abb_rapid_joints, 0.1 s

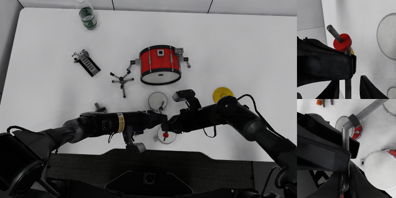R joints 28 99 -48 61 49 -41, 218 -34 124, -12 70 -71, 35 -64 -69, 6. L joints -36 100 -35 58 -46 72, 239 -16 125, 20 -88 -43, 0 44 -90, 23. Camera 100 16 864, 27 2 -96, 6 -100 0
T_ROB_R: MoveAbsJ [27.6,98.5,-48.3,60.7,49.3,-40.5], vmax, fine, tool0;
T_ROB_R: g_MoveTo 6.4;
T_ROB_L: MoveAbsJ [-36.1,100.4,-35.1,57.7,-46.0,72.0], vmax, fine, tool0;
T_ROB_L: g_MoveTo 22.8;

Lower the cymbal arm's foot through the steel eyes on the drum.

T_ROB_R: g_MoveTo 0.0;
T_ROB_L: MoveAbsJ [-36.0,100.6,-35.9,56.8,-45.1,72.6], vmax, fine, tool0;
T_ROB_L: g_MoveTo 22.5;
